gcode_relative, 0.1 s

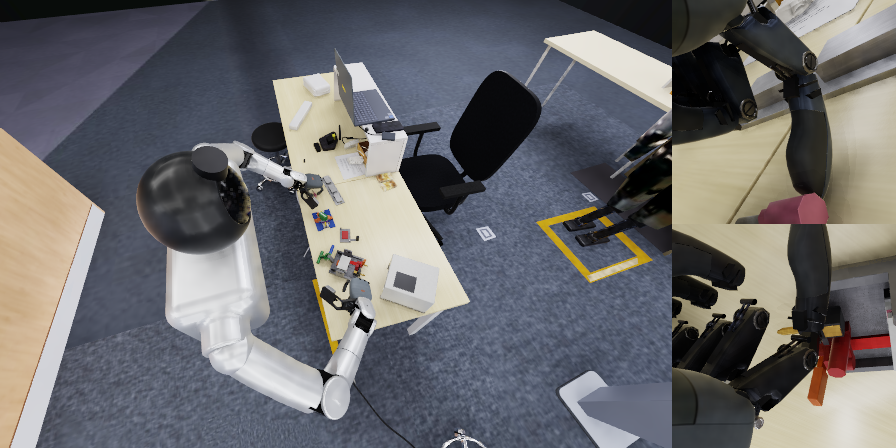R 322 -159 71, -31 13 -94, 40 92 0, 38, tips 22 90 51, 6 152 133, -22 87 78, -43 102 82, -63 120 75. L 380 428 7, 0 16 -99, -100 -2 0, 22, tips 20 -60 63, 14 -132 135, -18 -101 59, -38 -117 63, -56 -130 67. Camera 177 -462 1081, 19 52 -83, 94 -34 0

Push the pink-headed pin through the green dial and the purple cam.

T1 G91 G1 X0.0 Y0.0 Z0.0 A0.0 B0.0 C0.0 S39.6
T2 G91 G1 X0.0 Y0.0 Z0.0 A0.0 B0.0 C0.0 S25.2
